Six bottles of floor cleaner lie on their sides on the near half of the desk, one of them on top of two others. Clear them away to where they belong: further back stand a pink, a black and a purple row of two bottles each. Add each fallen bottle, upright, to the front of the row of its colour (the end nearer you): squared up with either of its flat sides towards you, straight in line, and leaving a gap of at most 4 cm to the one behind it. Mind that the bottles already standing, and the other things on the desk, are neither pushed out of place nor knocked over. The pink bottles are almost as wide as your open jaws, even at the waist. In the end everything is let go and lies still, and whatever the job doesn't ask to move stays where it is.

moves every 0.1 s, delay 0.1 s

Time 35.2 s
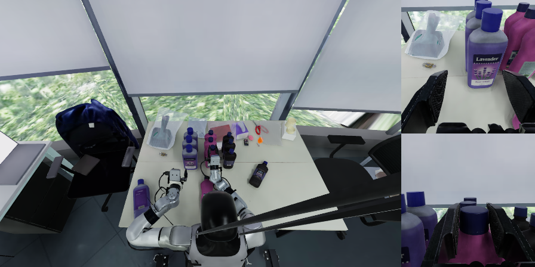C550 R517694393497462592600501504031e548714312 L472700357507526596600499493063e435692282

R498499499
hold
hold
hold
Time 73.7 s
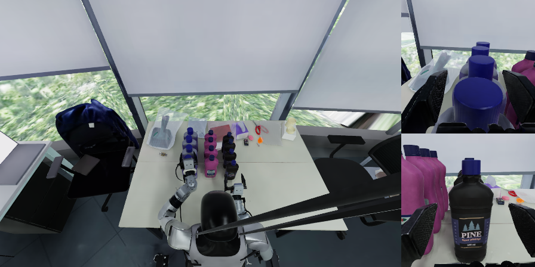C550 R546716358501485599600501499083e570724270 L482694378485490598599498515063e458715303

L500502500
hold
hold
L501499494
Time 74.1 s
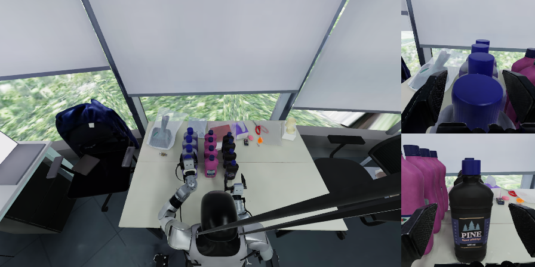C550 R546716358501485599600501499083e570724270 L482694379486491599599498514063e458715303

L502499488
L504497474
L505496463
L507495458
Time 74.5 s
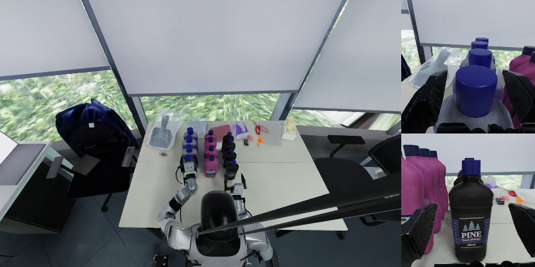C550 R546716358501485599600501499083e570724270 L483695371485492599599498514063e457716300

L508495458
L506495469
L504497479
L502499490
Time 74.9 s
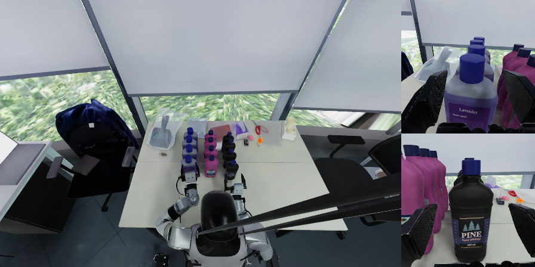C550 R546716358501485599600501499083e570724270 L485693360486491599599497514063e456718296

L501501495
hold
hold
hold
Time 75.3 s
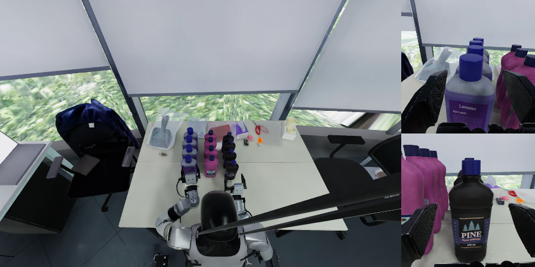C550 R546716358501485599600501499083e570724270 L485693359486491599599497514063e456718295

hold
hold
hold
hold
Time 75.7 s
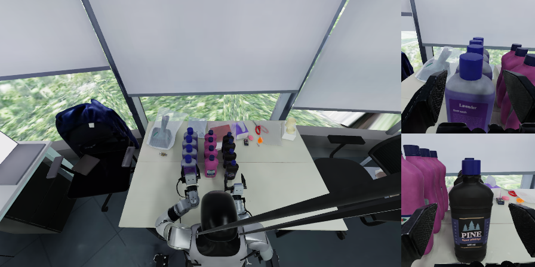C550 R546716358501485599600501499083e570724270 L485693359486491599599498514063e456718295

hold
hold
hold
hold
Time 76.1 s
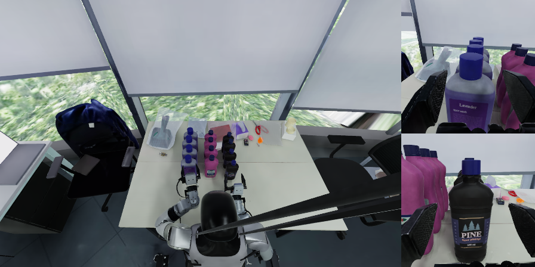C550 R546716358501485599600501499083e570724270 L485693359486491599599498514063e456718295

hold
hold
